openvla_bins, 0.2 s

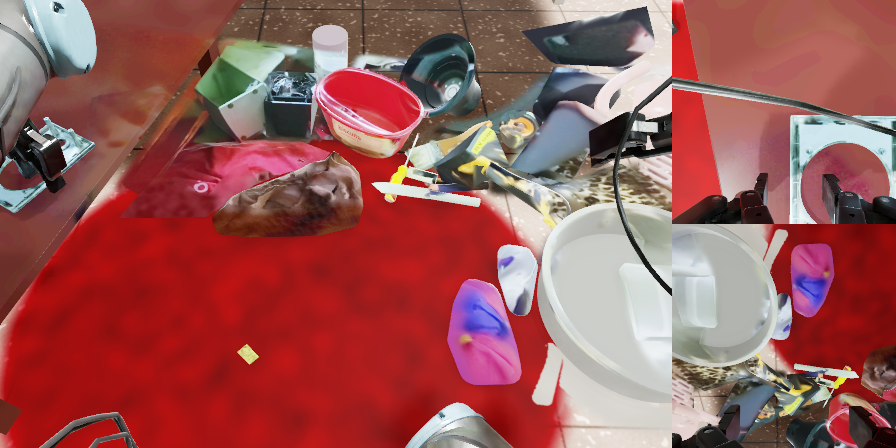R 328 -71 533, 1 14 99, -100 -2 2, 88. L -415 -68 692, -3 63 77, -87 -40 30, 48. Camera 820, 0 -59 -81

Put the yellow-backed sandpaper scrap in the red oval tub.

128 128 128 128 128 128 255 128 124 123 127 128 128 204
